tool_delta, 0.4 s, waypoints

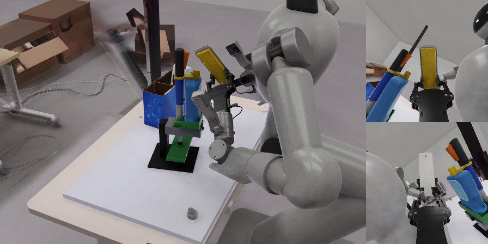R 163 611 1182, -47 -27 -84, -81 51 29, 46. L 114 559 1136, -2 -53 85, 82 -50 -29, 43. Camera 935, 0 54 84, 100 0 0

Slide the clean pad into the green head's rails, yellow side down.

R503500514501500500499 L500501501500500500457
